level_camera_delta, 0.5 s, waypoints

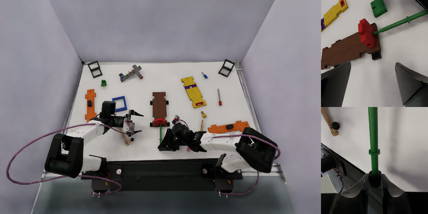R 0 922 305, -67 70 24, 72 69 -1, 19. L -114 864 416, 95 30 6, -9 46 -88, 78. Camera 961, -1 86 51, 100 1 0

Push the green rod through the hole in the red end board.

R498499509500498500481 L500500500500500500501
